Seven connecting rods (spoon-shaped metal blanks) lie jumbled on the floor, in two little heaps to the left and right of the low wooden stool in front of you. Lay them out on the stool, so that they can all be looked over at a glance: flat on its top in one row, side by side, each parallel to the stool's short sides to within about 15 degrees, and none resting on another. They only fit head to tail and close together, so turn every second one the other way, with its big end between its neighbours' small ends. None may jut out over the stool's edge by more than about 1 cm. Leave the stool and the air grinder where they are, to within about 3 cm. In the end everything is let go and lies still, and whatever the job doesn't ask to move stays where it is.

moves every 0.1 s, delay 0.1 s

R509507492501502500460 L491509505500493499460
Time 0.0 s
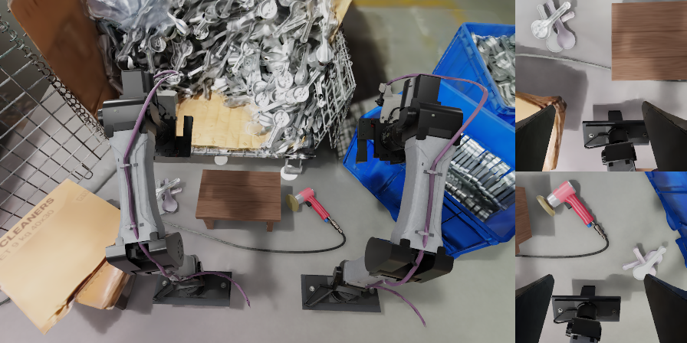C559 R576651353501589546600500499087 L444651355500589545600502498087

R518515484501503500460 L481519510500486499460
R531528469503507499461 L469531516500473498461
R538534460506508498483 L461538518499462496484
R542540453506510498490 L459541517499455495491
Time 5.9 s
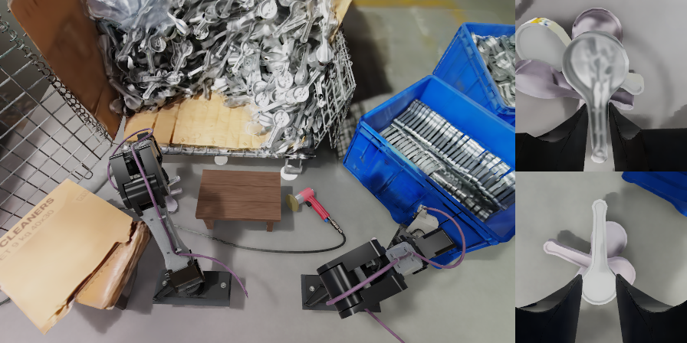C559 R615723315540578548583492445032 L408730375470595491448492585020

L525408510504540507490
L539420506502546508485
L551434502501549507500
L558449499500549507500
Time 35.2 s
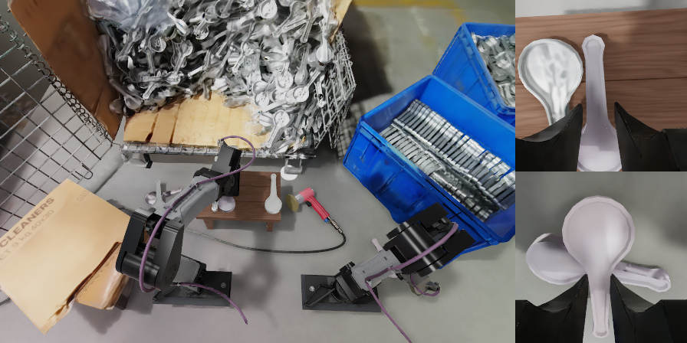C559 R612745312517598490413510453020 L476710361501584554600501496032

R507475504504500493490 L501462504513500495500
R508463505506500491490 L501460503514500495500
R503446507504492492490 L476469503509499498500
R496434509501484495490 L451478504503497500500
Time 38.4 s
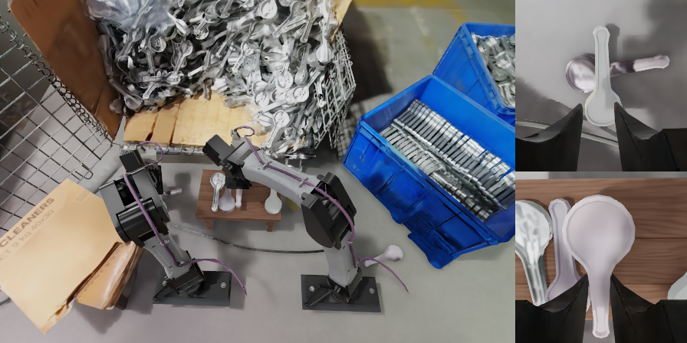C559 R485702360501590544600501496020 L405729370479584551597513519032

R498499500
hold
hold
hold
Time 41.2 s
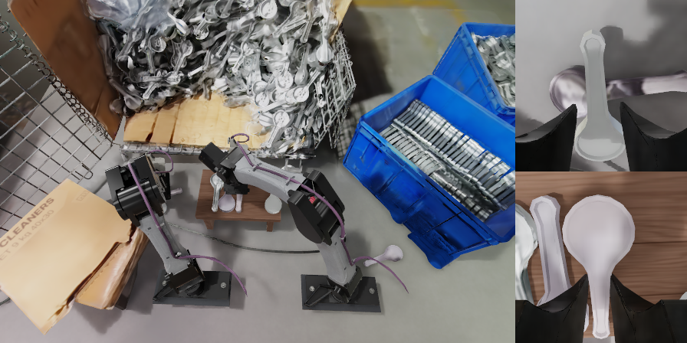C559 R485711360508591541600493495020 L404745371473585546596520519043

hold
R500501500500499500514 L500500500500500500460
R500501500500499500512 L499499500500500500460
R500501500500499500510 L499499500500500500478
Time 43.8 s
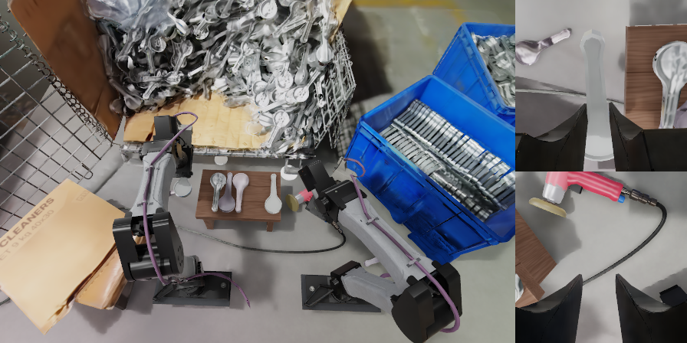C559 R556698335529586542578504438031 L449695365501589545600502494021

R578516469499520496500 L531526492500498495490
R569518470498516497500 L512517495500496498490
R561520471497512498500 L503507496500497499490
R557524471497509499500
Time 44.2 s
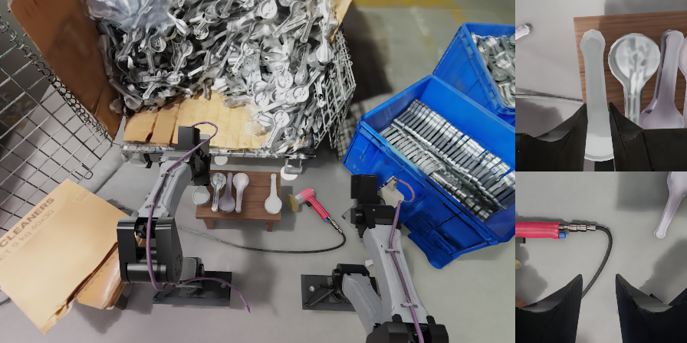C559 R582702326544583533556503417031 L456701363504590543600498495021

R554527472496507500500
R552537472496506501500
R551546473496506502500
R536558475495504504500
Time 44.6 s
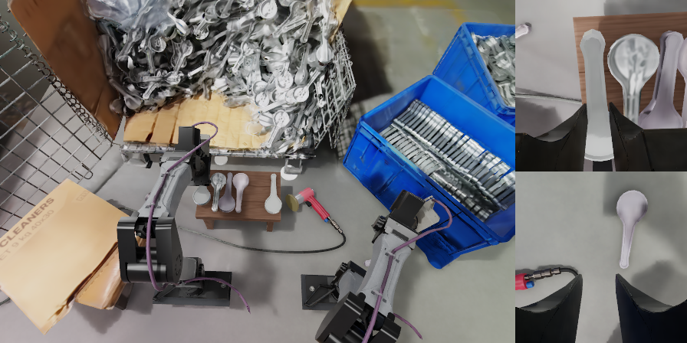C559 R606711319554580525538503408031 L456701363504590544600498496021

R522563479496503505500
R505553486497501505500
R497540490498501504500
R493523493499500503500
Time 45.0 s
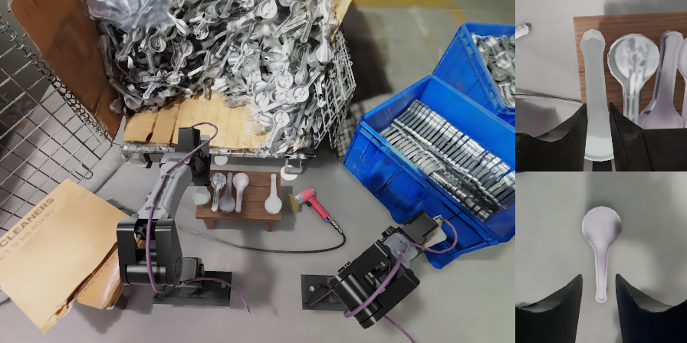C559 R613728315553583519534500406031 L456701363503590544600498496021

R493512494
R495505495
R496504496
R496504496
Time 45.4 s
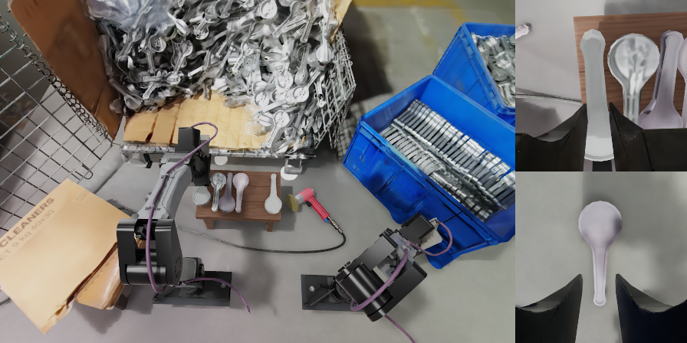C559 R612730314552583519534500406031 L456701363503590544600498496021

R496504496
R496503497
R497501499
hold
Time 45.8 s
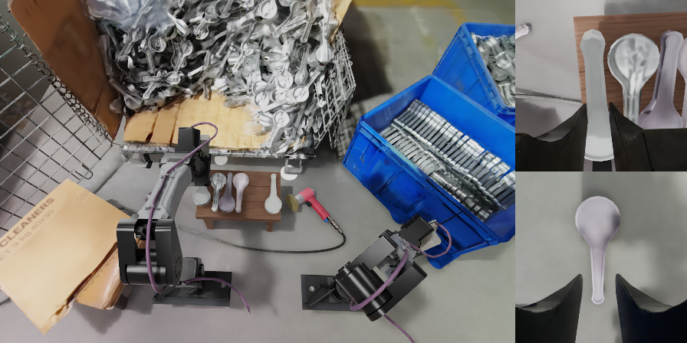C559 R611732313551584518534500406031 L456701363503590544600498496021

hold
hold
hold
hold
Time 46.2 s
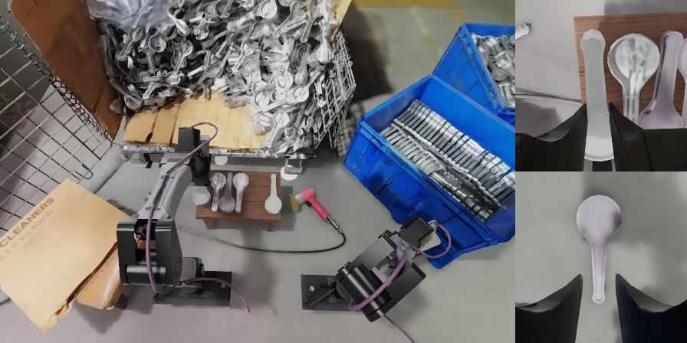C559 R611731313551584519534501406031 L456701363503590544600498496021

hold
hold
R501513500498500503512 L499508499497500500490
R503526501497500505512 L497516498494500500490
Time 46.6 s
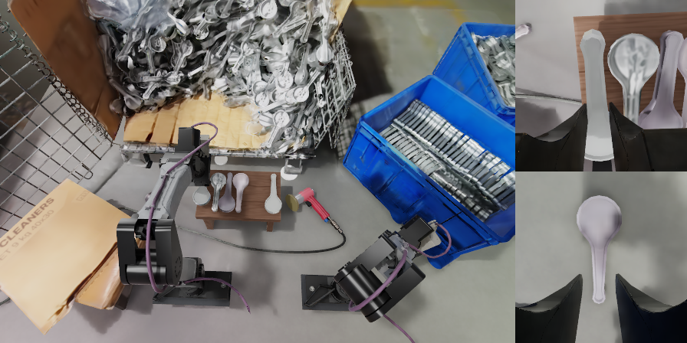C559 R612731314552583519534501406035 L456701363503590544600498496021

R501537500495500507508 L497522497491500500490
R498539499495500508500 L499527496489501500490
R497533498496500506500 L499524495491501500490
R497528498496500505500 L499519496493501500490
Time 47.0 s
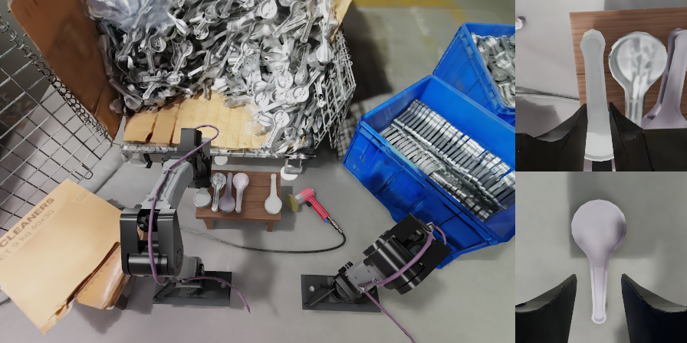C559 R613743314547587516534499406042 L456707362503593537600498496021

R499520499498500503500 L499513497495501500490
R499515499498500502500 L499510498495501500490
R500509500 L503508498496501500490
R499506499 L506507499497502500490
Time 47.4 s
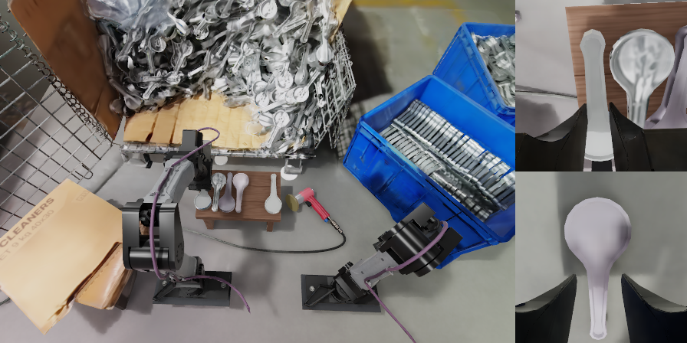C559 R613748314545588515534499406042 L456709361503594535600498496021

R499504499 L505506499497501500490
R499503499 L503506499497501500490
R499503499 L502506499
R499503499 L502506499
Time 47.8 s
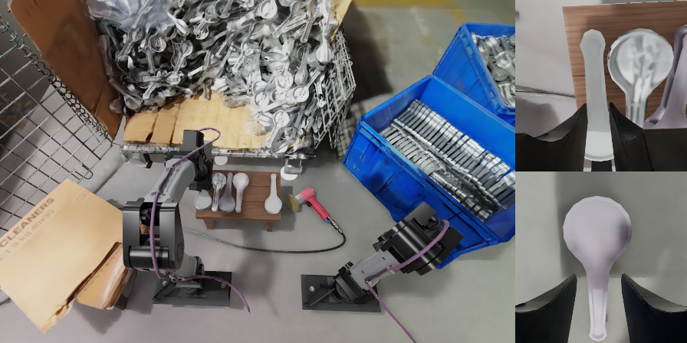C559 R613748314545588515534499406042 L457709361503594535600498496021

R499503499 L502506499
L502506499
L501504499
hold
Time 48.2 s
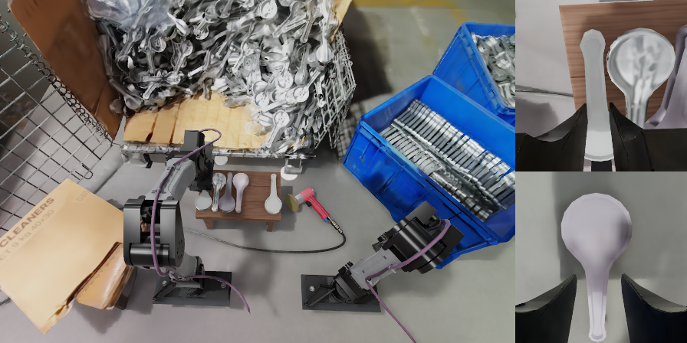C559 R613749314544589514534498406042 L457710361503594533600498495021

hold
hold
R501500500500500500460 L501499500500500500514
R501500500500500500460 L500499501500500500511
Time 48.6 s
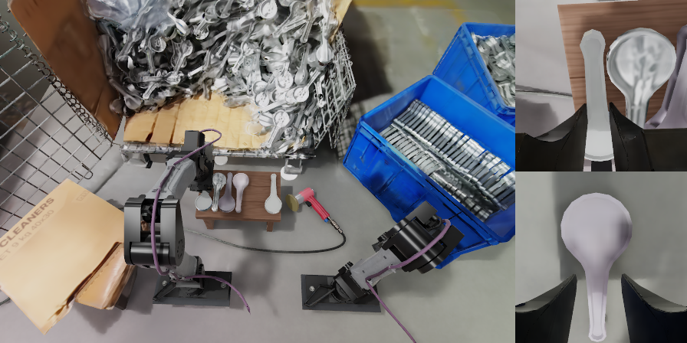C559 R613749314544589514534498406023 L457711361504594533600498495022

R501499501500500500478 L500499501500500500509
R501497500500500500482
R500497500500500500482
R500497500500500500482
R501497500 L500495502502500500500
R501497500 L500492503503500500500
R502491502501500498490 L500482504507500500500
R504485503502500497490 L500472505511500500500
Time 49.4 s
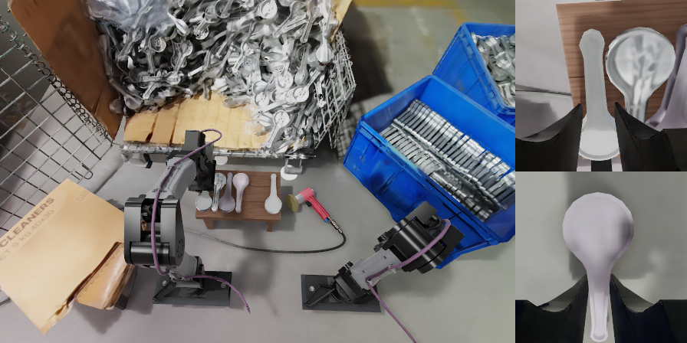C559 R612749313543589514534498406020 L457710361504594533600498495032

R508473505504500494490 L500461506516500500500
R510463506506501492490 L500456505518500500500
R508452508506498493490 L483475515511508500500
R506446508505495494490 L466494525504517500500
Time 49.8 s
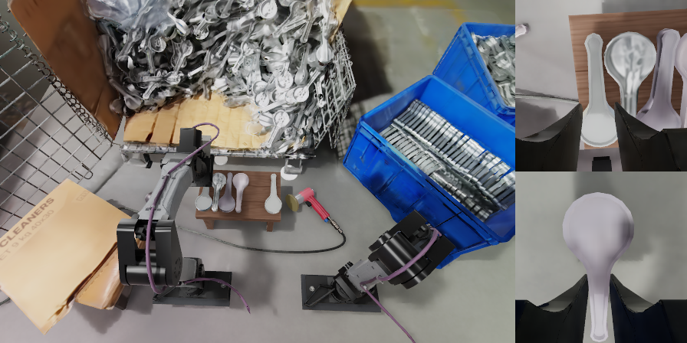C559 R611740313545588515534499406020 L457699363504588548600498494032

R502437514505490495490 L455515529499528500500
R499429520506487494490 L456524526498536500500
R486426526507484494490 L460524522499542500500
R473427531508481495490 L461522521500545500500
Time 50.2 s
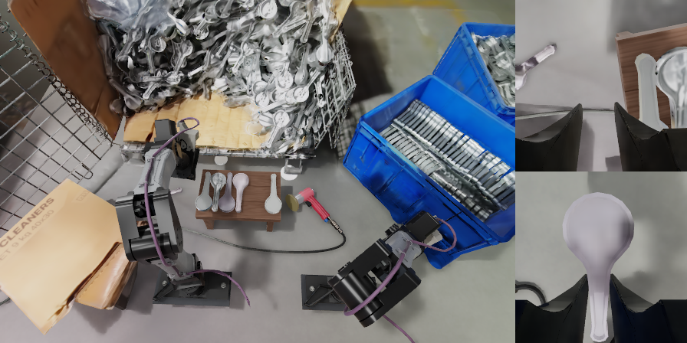C559 R607721313543588519544498410020 L440706371514591538596496473032

R459435534508479496490 L461522519502546500500
R451441536508480496490 L459524518504546500500
R445452535508482497490 L457526513505546501500
R445459532508486498490 L455528510505546501500
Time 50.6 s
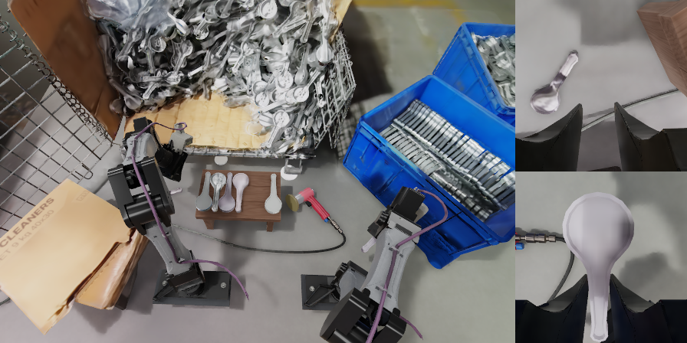C559 R588704323535588533570499428020 L425715375529593524578492438032

R444466530507488499490 L454533503505545501500
R442470530507489500490 L453538499506543502500
R437474533507489500490 L464537496506536501500
R433478533506488501490 L475534495506529501500
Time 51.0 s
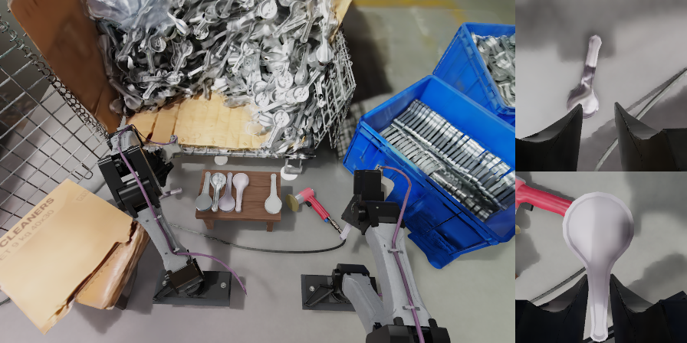C559 R567696333525586544586501449020 L411727375536593511549491413032

R431482532505488501490 L488520498505520501500
R430485532505487502490 L494509500504512501500
R428486534506487503490 L497503501504506500500
R426489535506486503490 L498502500503503499500
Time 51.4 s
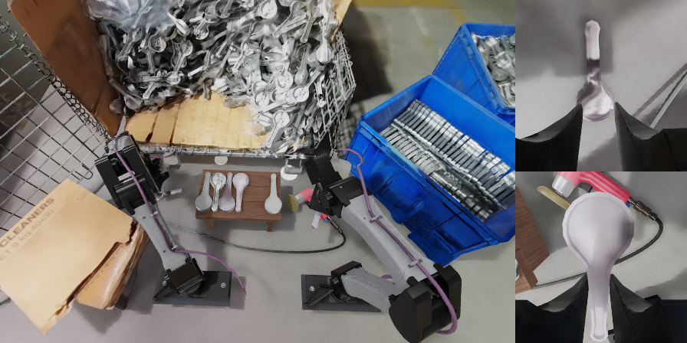C559 R543694342515587547595501469020 L408732374536593507535494407032

R424493534505486503490 L498502499502502499500
R424496532504486503490 L498502499
R426501531504487503490 L499502499
R428505529504487503490 L500502499
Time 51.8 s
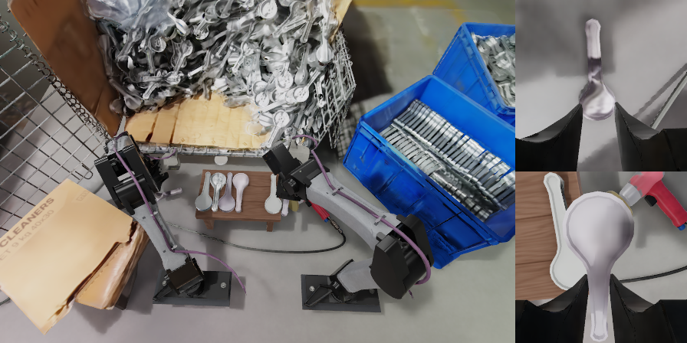C559 R518696353504586550599503487020 L407732374536593508534495406032

R445510521503490502490 L502502498
R461513514502492502490 L503502498
R479505508502495502490 L503502498
R487497506502497502490 L502501499
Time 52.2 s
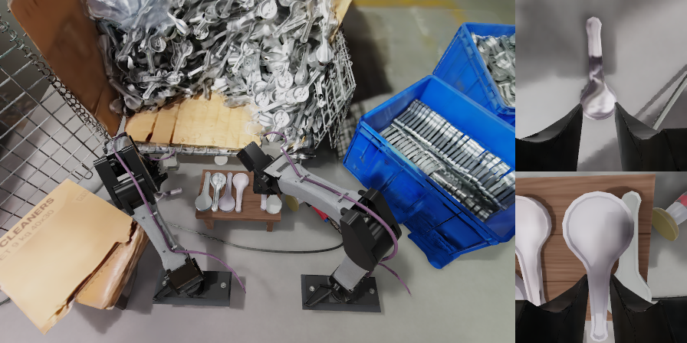C559 R505703358500586551600503496020 L407732374537593508533495406032

R490493504502498502490
R490492504502499502490
R490492504502499503490
R490492504502499503490
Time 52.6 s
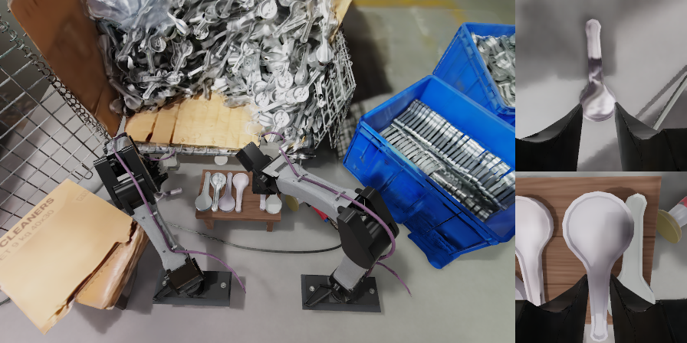C559 R505702359499586551600503497020 L408732374537592509533495406032

R492494503
R494496502
R497499501
hold
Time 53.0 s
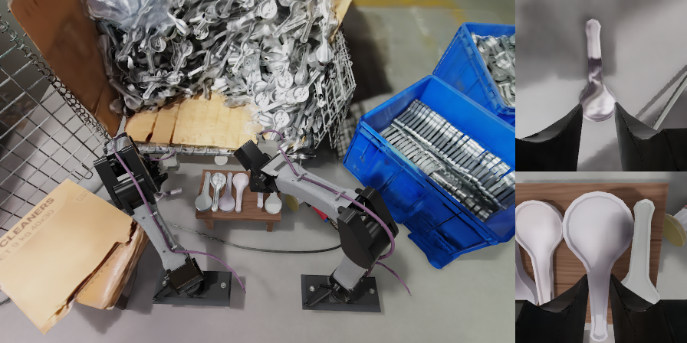C559 R503701359497585553600505497020 L408732374537592509534495406032

hold
hold
hold
R500510499498500498490 L504513500498500498512
R500519498496501495490 L508524501497500497512
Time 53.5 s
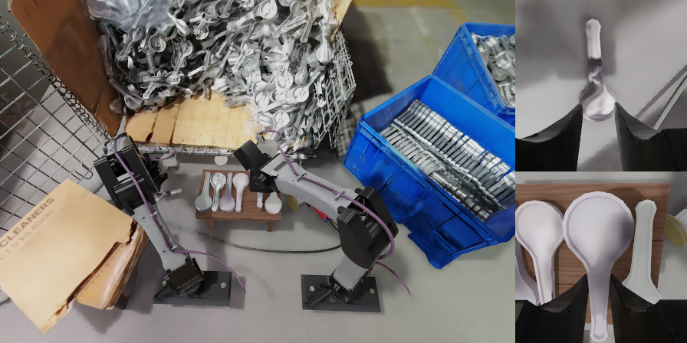C559 R503701359497585552600505498020 L408733374537592508534495406036

R501524497495501494490 L508533502497500496507
R502522497495501495490 L508534503497500496500
R504515499497501496490 L506528503498500498500
R504511499498501497490 L504522504
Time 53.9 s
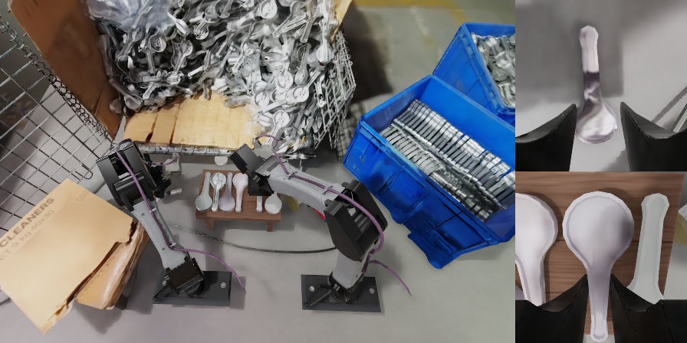C559 R503709359502588547600499498020 L409745373541591505533490406044

R503507499 L503514505
R503505499 L503511504
R507503500 L504507503
R511503501499502499490 L503503503
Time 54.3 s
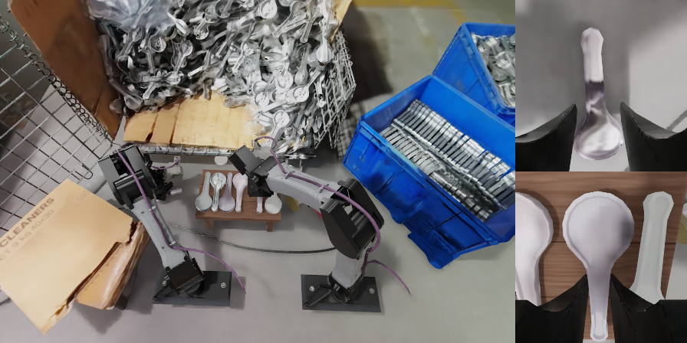C559 R502710359502588547600498498020 L408749374541591505533490406044

R512503500 L503500504
R511503499 L503500504
R510503498 L503500504
R510503498 L502500504
R510503498 L503500503
R510503498 L502500504
